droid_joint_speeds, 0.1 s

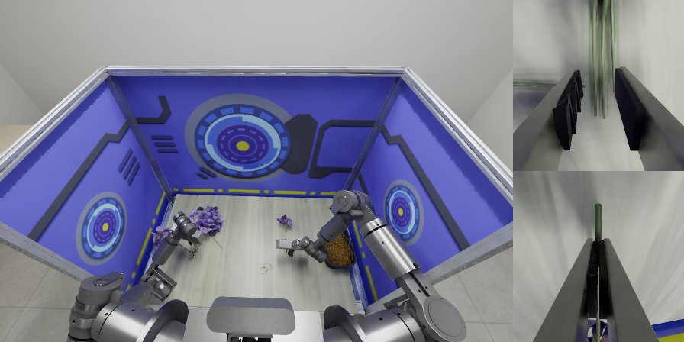R joints 0 94 -64 -94 -129 -39 146, 452 -157 49, 33 18 -93, -2 98 18, 1. L joints 56 77 -65 -95 -23 125 -27, 447 385 70, 0 0 -100, -28 -96 0, 23. Camera -90 -21 1312, 67 3 -75, 3 -100 -2

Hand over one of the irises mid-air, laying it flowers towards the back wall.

[0.00, 0.00, 0.00, 0.00, 0.00, 0.00, 0.00, 1.00, 0.07, -0.04, 0.01, 0.09, 0.02, -0.16, 0.05, 0.80]
